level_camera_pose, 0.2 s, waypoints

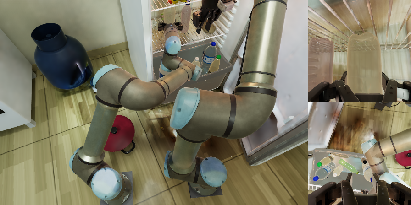R 201 486 679, -5 100 6, -88 -2 -48, 45. L 76 646 981, -2 21 98, -100 0 -2, 67. Camera 1187, -2 85 53, 100 2 0
R550621420495600506412498452045 L519661495498521598400500498067

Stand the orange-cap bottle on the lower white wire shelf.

R550621420496600506412499452045 L519662495498521598400500498027
